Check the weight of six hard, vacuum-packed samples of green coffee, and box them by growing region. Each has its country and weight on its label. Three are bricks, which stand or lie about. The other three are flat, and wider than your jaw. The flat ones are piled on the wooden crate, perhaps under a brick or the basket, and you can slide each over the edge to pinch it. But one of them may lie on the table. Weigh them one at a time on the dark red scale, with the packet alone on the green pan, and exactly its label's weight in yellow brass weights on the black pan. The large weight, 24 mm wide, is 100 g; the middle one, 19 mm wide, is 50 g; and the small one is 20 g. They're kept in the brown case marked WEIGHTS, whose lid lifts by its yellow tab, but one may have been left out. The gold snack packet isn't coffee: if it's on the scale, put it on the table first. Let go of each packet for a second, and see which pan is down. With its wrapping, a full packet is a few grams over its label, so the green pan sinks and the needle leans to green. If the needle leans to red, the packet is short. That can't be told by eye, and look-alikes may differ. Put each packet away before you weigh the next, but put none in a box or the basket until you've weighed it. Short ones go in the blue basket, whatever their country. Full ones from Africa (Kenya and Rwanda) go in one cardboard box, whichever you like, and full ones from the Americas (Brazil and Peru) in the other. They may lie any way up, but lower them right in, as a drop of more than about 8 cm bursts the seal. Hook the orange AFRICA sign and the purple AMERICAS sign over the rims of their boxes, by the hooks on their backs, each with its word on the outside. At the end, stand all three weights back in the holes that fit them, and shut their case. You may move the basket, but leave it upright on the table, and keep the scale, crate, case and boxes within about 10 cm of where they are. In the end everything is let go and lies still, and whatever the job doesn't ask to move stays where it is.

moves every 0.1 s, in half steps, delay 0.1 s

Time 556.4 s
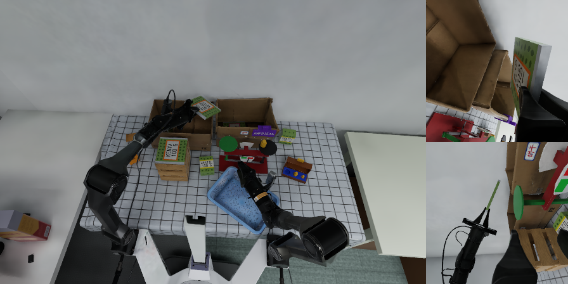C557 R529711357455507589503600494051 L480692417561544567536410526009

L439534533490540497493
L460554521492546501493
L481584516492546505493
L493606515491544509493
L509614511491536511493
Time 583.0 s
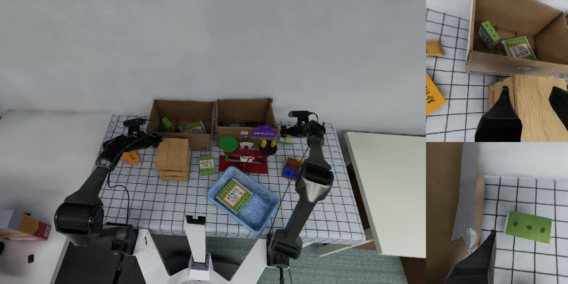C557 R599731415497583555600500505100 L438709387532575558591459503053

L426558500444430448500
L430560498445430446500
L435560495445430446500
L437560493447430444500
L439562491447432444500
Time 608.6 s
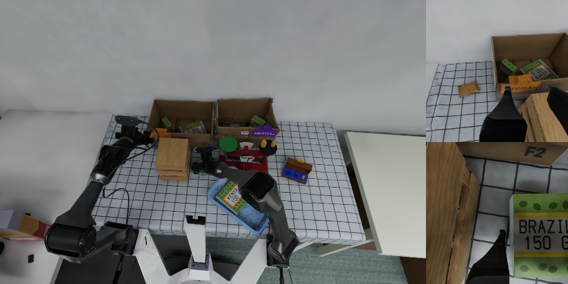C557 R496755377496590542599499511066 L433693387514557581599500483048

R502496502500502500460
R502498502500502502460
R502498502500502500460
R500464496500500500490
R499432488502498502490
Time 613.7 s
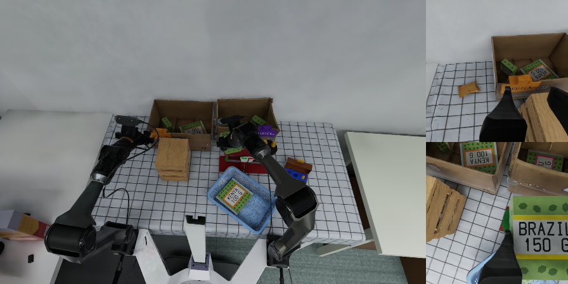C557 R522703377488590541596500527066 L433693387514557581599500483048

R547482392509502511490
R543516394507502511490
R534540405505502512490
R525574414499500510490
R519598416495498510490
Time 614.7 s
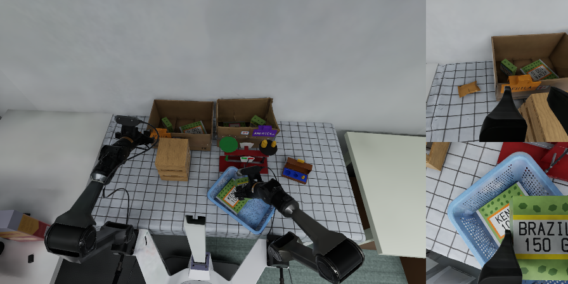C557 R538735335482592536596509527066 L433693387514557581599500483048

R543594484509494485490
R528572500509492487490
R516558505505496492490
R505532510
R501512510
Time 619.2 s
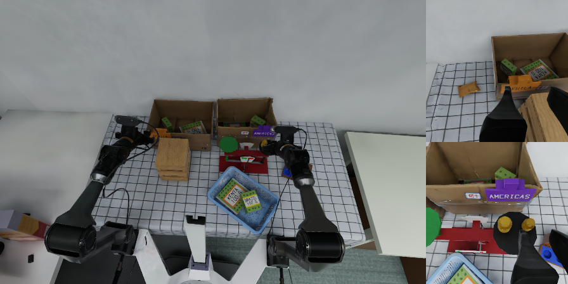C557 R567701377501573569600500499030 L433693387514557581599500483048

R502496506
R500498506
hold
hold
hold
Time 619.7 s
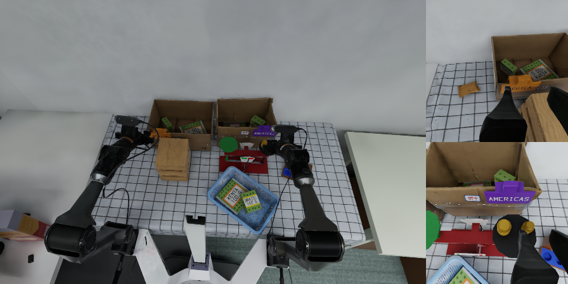C557 R567701378501572570600500499030 L433693387514557581599500483048

hold
R501518514
R504536530
R505544536
R505546532
R501532516
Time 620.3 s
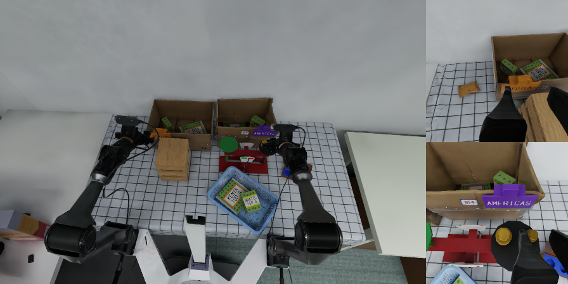C557 R568706384501571570600500499030 L433693387514557581599500483048

R500520504
R500512498
R502510496
R500510494
R502510494
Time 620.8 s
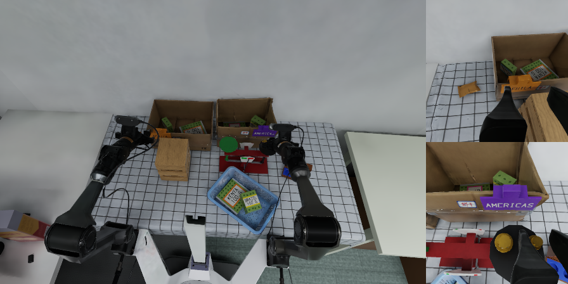C557 R568708385501571570600500499030 L433693387514557581599500483048

R502508496
R500504498
hold
hold
R500500498500500500478
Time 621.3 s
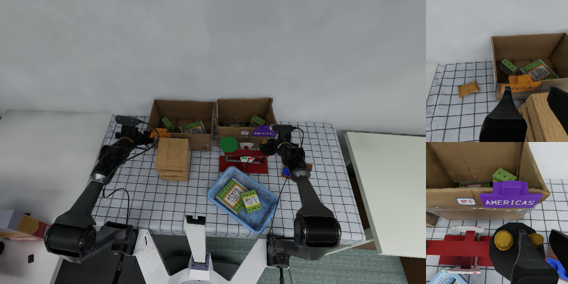C557 R568708385501572570600499499030 L433693387514557581599500483048

R500500500500500500478
R500500500500500500490
hold
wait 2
R500474500502500500504
R500450498
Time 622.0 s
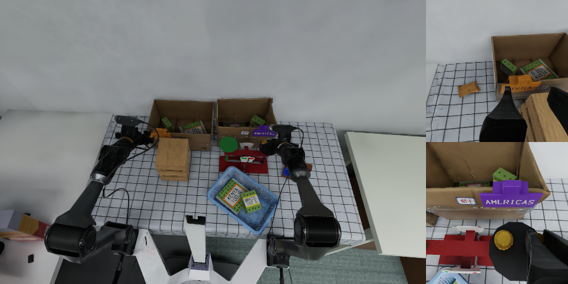C557 R568709384501572570600499499012 L433693387514557581599500483048

R512444497502500496500
R524444494505502494500
R551474486507506487500
R572500478507508481500
R582546469503516486500
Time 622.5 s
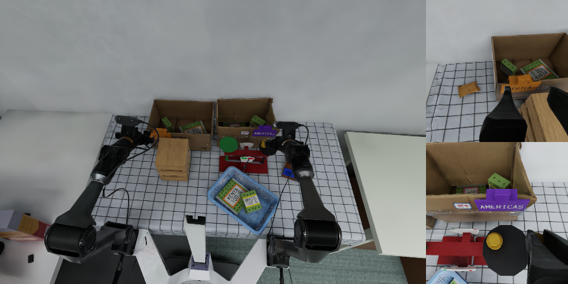C557 R574704383506571570600496496012 L433693387514557581599500483048

R581582463500522494500
R580604453498528502500
R582612449500532506500
R582612447503536508500
R578610447505538510500
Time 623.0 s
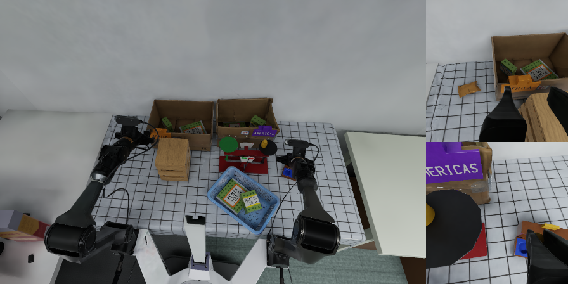C557 R591726372519574565597494478012 L433693387514557581599500483048

R569598466507534507500
R561590487510528505500
R543570505510516501500
R525556512508508501500
R511528511506502500500
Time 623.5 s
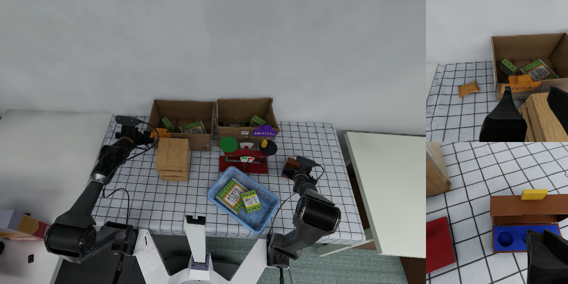C557 R602745367528573563592499461012 L433693387514557581599500483048

R503510508
R500500504
hold
hold
hold
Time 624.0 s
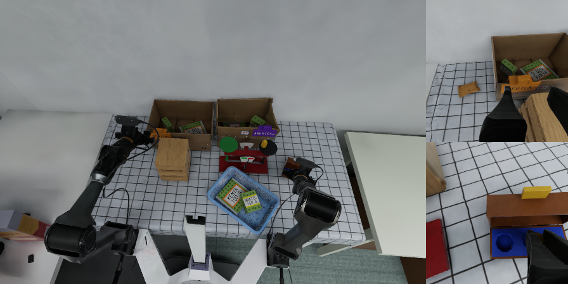C557 R603747368528572564592499461012 L433693387514557581599500483048

R498500502
R494500502
R494500502
hold
hold
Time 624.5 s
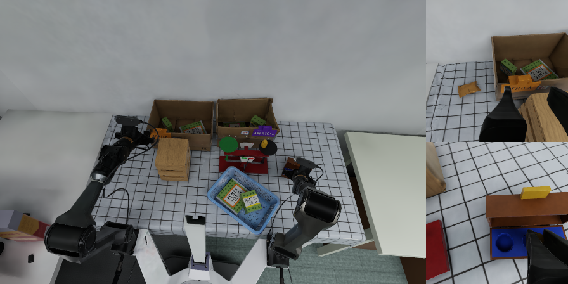C557 R603747368528572564592500460012 L433693387514557581599500483048

hold
hold
hold
hold
hold
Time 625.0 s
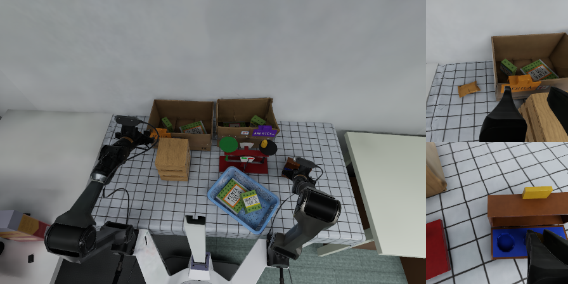C557 R602747368528572564592499460012 L433693387514557581599500483048

hold
R500506500
R500514498
R500520498
R500522498
R500514500
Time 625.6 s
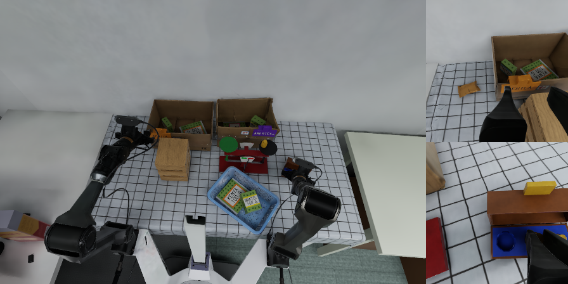C557 R602750368528572564592499460012 L433693387514557581599500483048

R500506500
R500502500
hold
hold
R500500500500500500515
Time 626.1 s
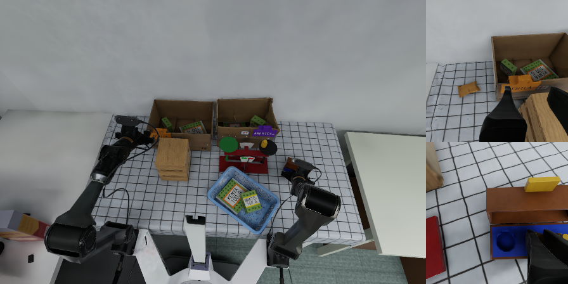C557 R602750368528572564592499460012 L433693387514557581599500483048

R500500500500500500515
R500502500500500500509
hold
hold
hold
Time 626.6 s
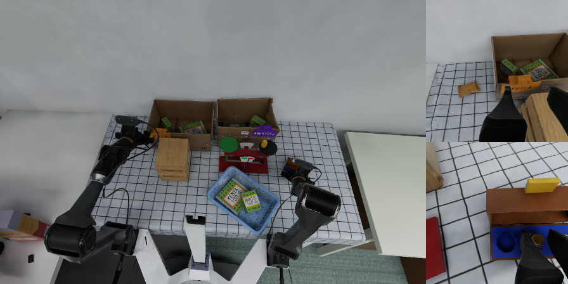C557 R602750368528571564592499460026 L433693387514557581599500483048

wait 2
R494470497
R490440497500498500500
R468402499500490502500
R448378506502484502500
R433362514504480502500
R427358518504478502500
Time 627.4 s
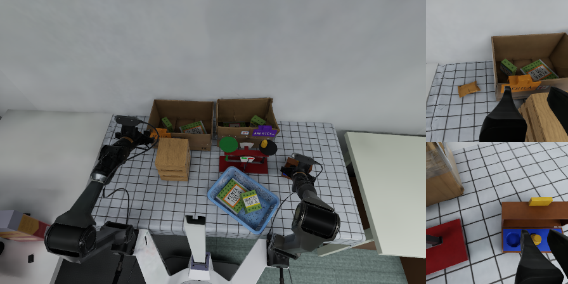C557 R595733369523571567594500467026 L433693387514557581599500483048

R421358517504474500505
R415360513506472500505
R399376510504468502500
R385390511500464502500
R383420518496462500500
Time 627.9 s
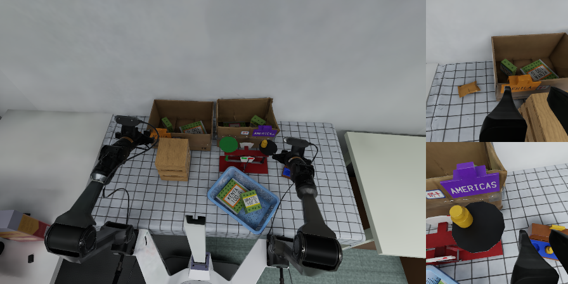C557 R576707373508569572599502488030 L433693387514557581599500483048

R390442523494462498500
R416466523494470497500
R438484521494476495500
R465492513496486494500
R486494505498494496500
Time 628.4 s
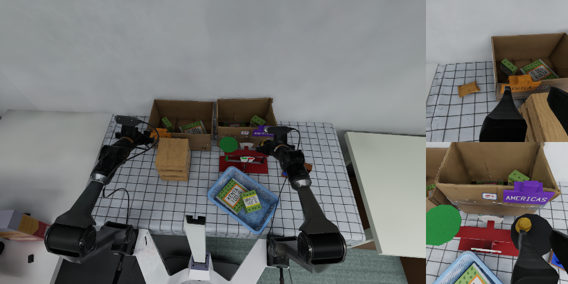C557 R558701378493571570600501508030 L433693387514557581599500483048

R498492502
R502492500
R502492502
R502492502
R502494500
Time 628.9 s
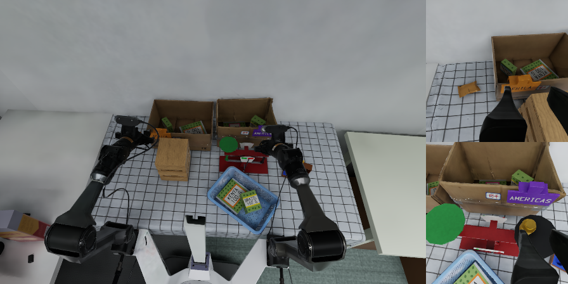C557 R558700378494572570600500509030 L433693387514557581599500483048

hold
hold
hold
hold
R499516516
R499534532
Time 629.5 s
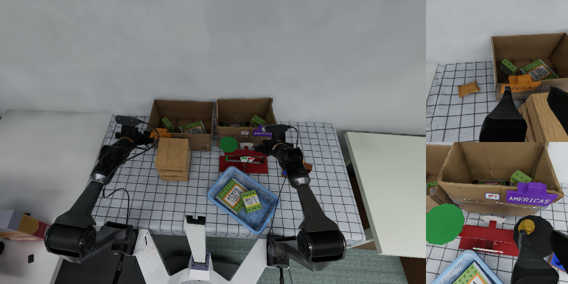C557 R558700378494572569600500509030 L433693387514557581599500483048

R497542540
R497542538
R498528522
R499516510
R500508504
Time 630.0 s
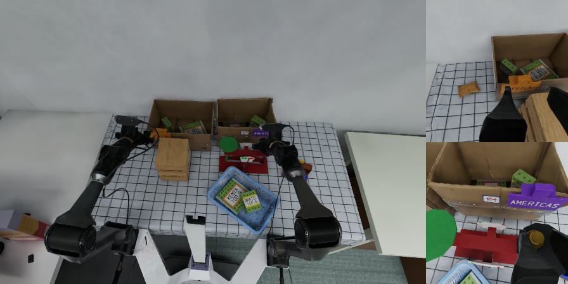C557 R557706384494572569600500509030 L433693387514557581599500483048

R500506502
R500506500
R500506500
R500506500
R500504500
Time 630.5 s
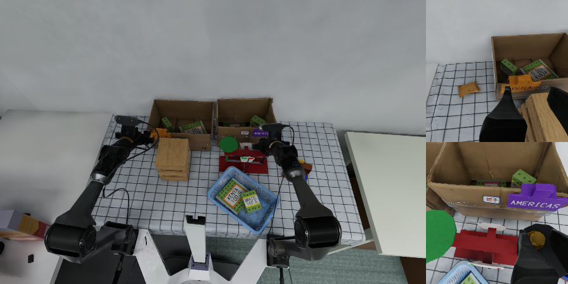C557 R557707384494572570600500509030 L433693387514557581599500483048

hold
hold
hold
hold
R500500500500498500479
R500500500500498500479
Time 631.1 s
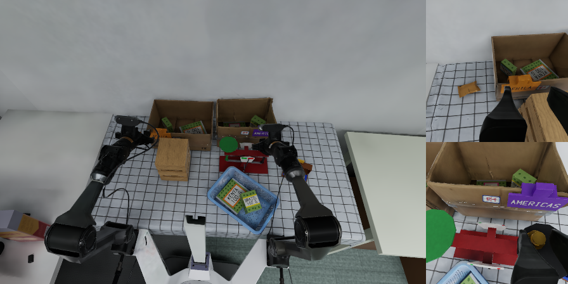C557 R557707384494572570600499509020 L433693387514557581599500483048

R500500500500500500490
R500500500500500500495
R502500500500502500495
R500500500500500500495
R500474500500500500504
R500448500
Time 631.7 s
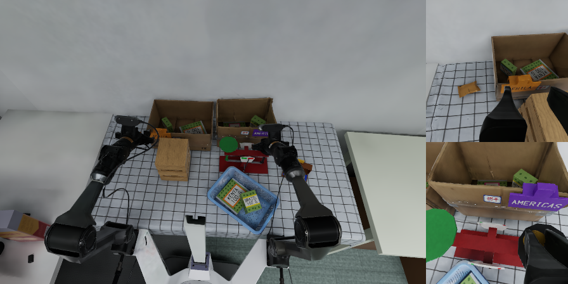C557 R557707384493572569600500510015 L433693387514557581599500483048

R518440499506502496500
R534440499511502491500
R579460489518504474500
R615474483523504458500
R620504476519506458500
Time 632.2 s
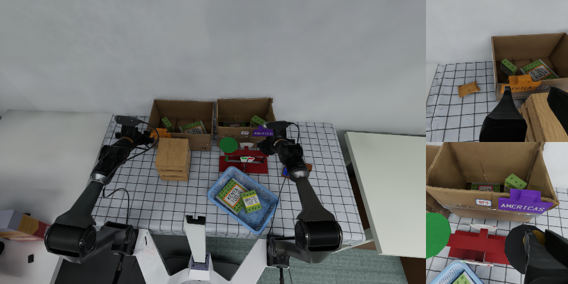C557 R567702383502569572599490507015 L433693387514557581599500483048

R606526477513508467500
R582566471505516488500
R567596466500524506500
R563618459500532520500
R565630457500540526500
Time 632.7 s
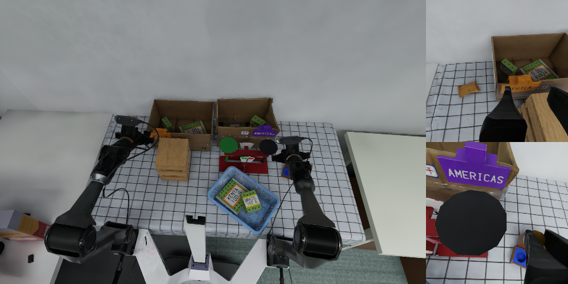C557 R585720375516569570598482495015 L433693387514557581599500483048

R558626471502542528500
R551614488506542528500
R535584505510530519500
R521558514511516509500
R511526517508504501500
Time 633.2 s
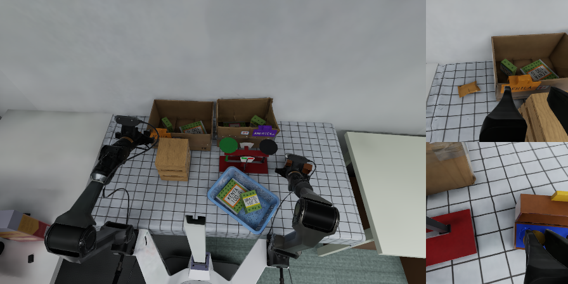C557 R593745370520574565596499471015 L433693387514557581599500483048

R507504513506500498500
R505492510
R505490508
R505490508
R505490508
R504492506
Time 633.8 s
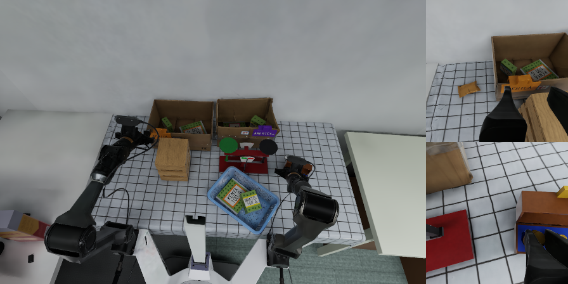C557 R593746371521573565596499471015 L433693387514557581599500483048

R504492506
R502494504
R502494504
R500494504
R500496502
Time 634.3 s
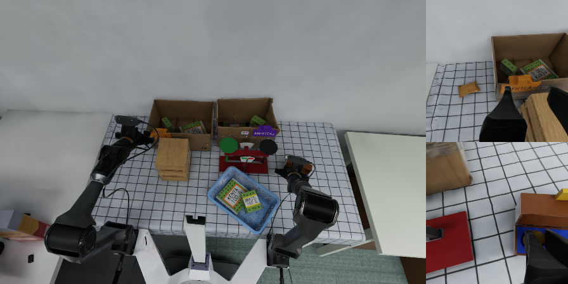C557 R593746371521572566596499471015 L433693387514557581599500483048

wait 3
R500506500
R498514500
R498520500
R498528496
R495526492
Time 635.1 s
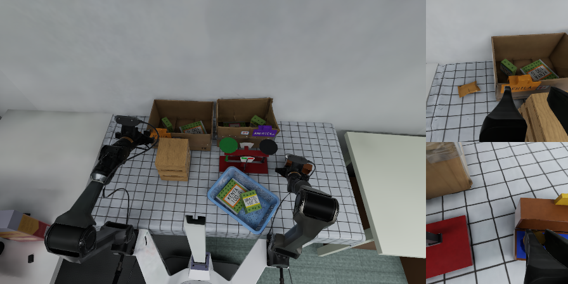C557 R594746373522570568596499471015 L433693387514557581599500483048

R493522491
R493518491
R493518489
R493518489
R493520489494500502500
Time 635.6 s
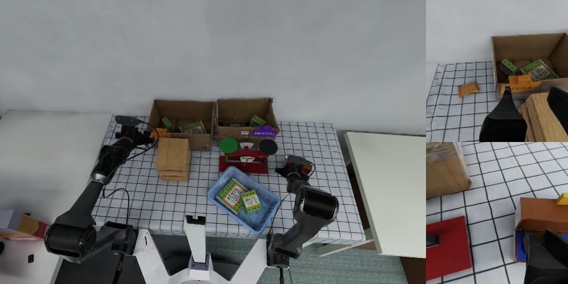C557 R594747373522570568595499470015 L433693387514557581599500483048

R493518491
R495518490494500502500
R495516490494500502500
R495516488494498502500
R497516488494500502500
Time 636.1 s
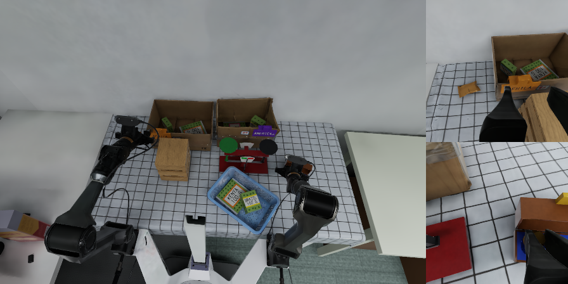C557 R594747373522569569595499470015 L433693387514557581599500483048

R497498490494500502500
R495484490494500502500
R495484490494500502500
R498484496
R502486502
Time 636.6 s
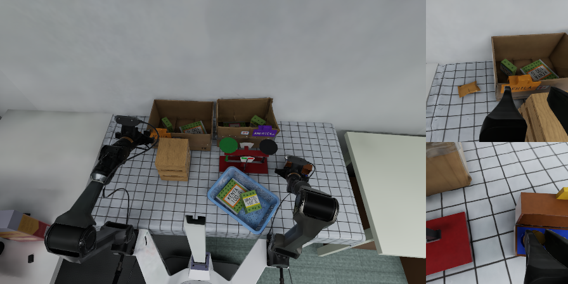C557 R593747371521572566596499470015 L433693387514557581599500483048

R502484504
R502484506
R502482506
R505480508
R505482510506500498500
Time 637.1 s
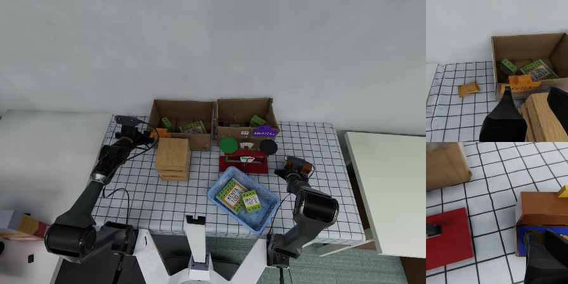C557 R593747370520573565596499471015 L433693387514557581599500483048

R505484512
R505488510
R505490508
R502494504
R502496502
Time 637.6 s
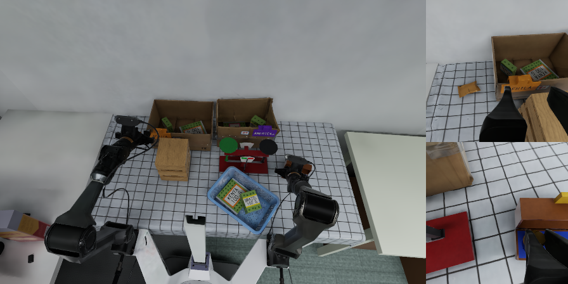C557 R593745371521572566596499471015 L433693387514557581599500483048

hold
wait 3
R500500500
hold
hold
hold
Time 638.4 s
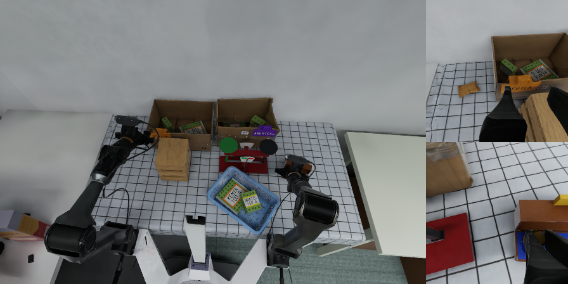C557 R593745371521572567596499471015 L433693387514557581599500483048

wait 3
R497502490
R494502480
R495502482
R495504486
R498504494
R498504496
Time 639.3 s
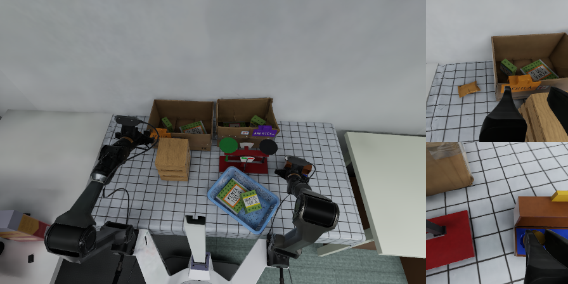C557 R593745370521571567596499471015 L433693387514557581599500483048

R498504496
R498504496
R498504496
R498504496
hold
hold
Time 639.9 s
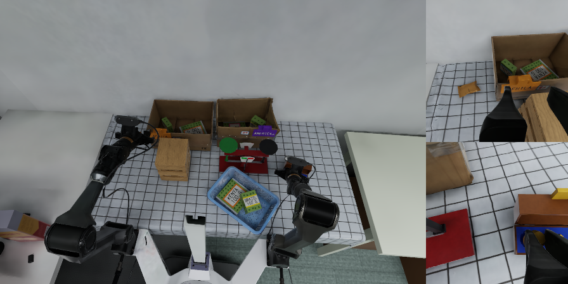C557 R593745369521572566596499471015 L433693387514557581599500483048

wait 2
R500508502
R500516502
R500524502
R500532500
R500526498
